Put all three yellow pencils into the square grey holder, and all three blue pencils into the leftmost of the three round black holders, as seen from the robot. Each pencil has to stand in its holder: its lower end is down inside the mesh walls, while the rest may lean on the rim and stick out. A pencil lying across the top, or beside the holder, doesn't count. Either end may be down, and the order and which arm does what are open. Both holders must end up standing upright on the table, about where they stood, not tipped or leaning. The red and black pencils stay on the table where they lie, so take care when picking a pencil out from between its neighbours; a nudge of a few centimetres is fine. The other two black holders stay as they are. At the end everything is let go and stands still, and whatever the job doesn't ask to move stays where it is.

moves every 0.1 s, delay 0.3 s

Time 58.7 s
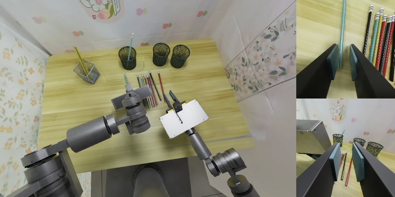C573 R523623293457513589588486545019e597610180 L485656298488592538594498534019e441587236

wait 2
L501501501
L502501501500501500500
L502501500
L502501500e503502495
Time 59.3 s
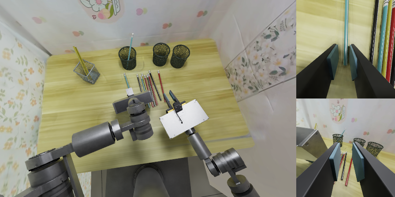C573 R523623293457513589588486545019e597610180 L485656298486591538594500535019e442588234

L501501500e503502496
L501502500
L500502500
L500501500
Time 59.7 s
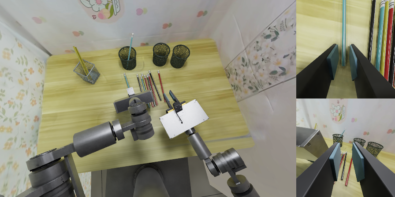C573 R523623293457513589588486545019e597610180 L486656298487591539594500533019e443587234

L500502500
L500502500
L500502500
L500502500
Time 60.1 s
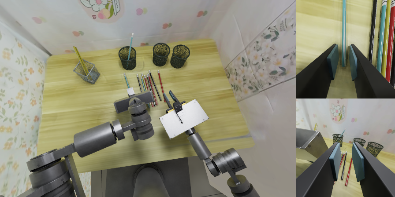C573 R523623293457513589588486545019e597610180 L485657298487591539594500534019e443587234

hold
L500501500
L500502500
L500502500
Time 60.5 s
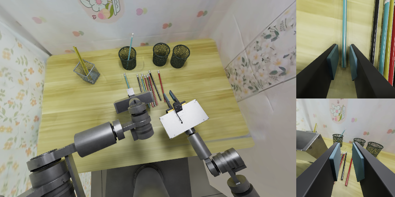C573 R523623293457513589588486545019e597610180 L485658298487591539594500534019e443587234

L500502500
L500500500
L500500500
hold
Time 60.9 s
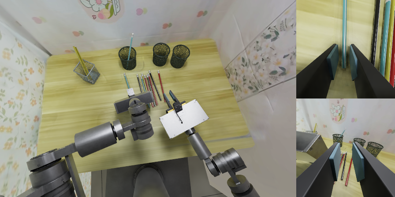C573 R523623293457513589588486545019e597610180 L485658298486591539594500534019e443587234

hold
L500500500500500500481
L500500500500500500481
L500500500500500500494
L500500500500500500494
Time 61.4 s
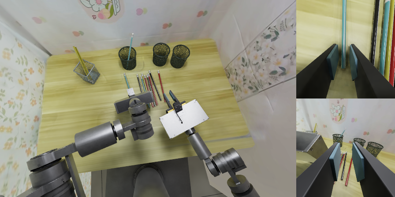C573 R523623293457513589588486545019e597610180 L486658298487591539594500534013e444587234

L500500500500500500494
L500493499
L501486498
L501468499
L500452500
L501445501
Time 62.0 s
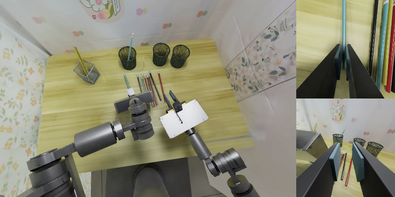C573 R523623293457513589588486545019e597610180 L486657298486591539594500534006e443587234

L501445502
L501446502
L502445501
L501444502
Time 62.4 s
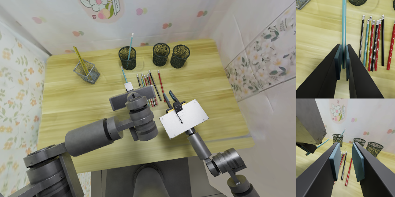C573 R523623293457513589588486545019e597610180 L485637297486591538594501534006e443584237

L501444503
L501444502
L500444502
L500467502
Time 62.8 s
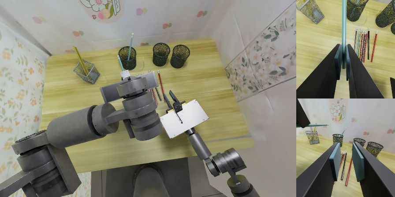C573 R523623293457513589588486545019e597610180 L485612297486592538594500534006e443573247

L500490502
hold
hold
L501501502499498498494e499500500
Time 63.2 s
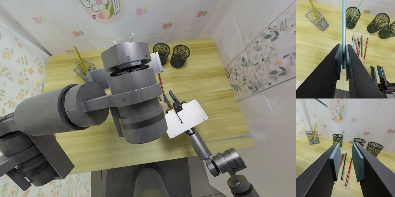C573 R523623293457513589588486545019e597610180 L486597298487591539594499534007e443562253

L504505506498494492494e497501501
L508508512496488485494e493503502
L511510518493481478494e490503502
L513510524491475472494e488504502
L513507531490470468494e486505502
